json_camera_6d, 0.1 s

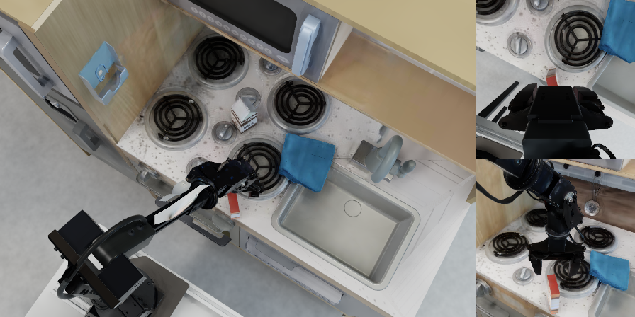R -6 59 916, 0 21 98, 100 5 -1, 56. Camera 1007, 0 -28 -96
{"arm": {"position": [-0.006, 0.059, 0.916], "rotation": [0.050, -0.977, 0.205, 0.999, 0.048, -0.012], "gripper": 0.056}}

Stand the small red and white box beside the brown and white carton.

{"arm": {"position": [-0.008, 0.062, 0.924], "rotation": [-0.020, -0.977, 0.214, 1.000, -0.021, 0.000], "gripper": 0.056}}
